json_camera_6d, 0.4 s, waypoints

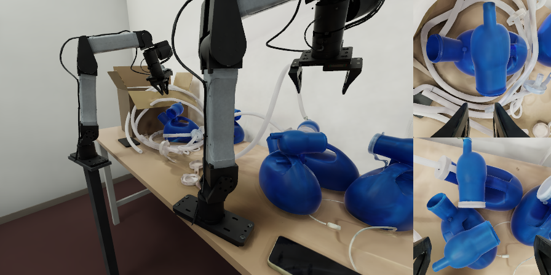R 298 -130 486, 27 73 63, 83 16 -53, 98. L -211 -228 927, 23 80 56, 94 -3 -34, 25. Camera 333, 0 -95 -30
{"right": {"position": [0.298, -0.130, 0.486], "rotation": [0.487, -0.668, 0.562, 0.831, 0.157, -0.534], "gripper": 0.098}, "left": {"position": [-0.211, -0.228, 0.927], "rotation": [0.249, -0.604, 0.757, 0.941, -0.034, -0.337], "gripper": 0.025}}

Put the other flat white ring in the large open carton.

{"right": {"position": [0.298, -0.130, 0.486], "rotation": [0.487, -0.668, 0.562, 0.831, 0.157, -0.534], "gripper": 0.098}, "left": {"position": [-0.108, -0.131, 0.841], "rotation": [0.664, -0.488, 0.566, 0.709, 0.172, -0.684], "gripper": 0.030}}
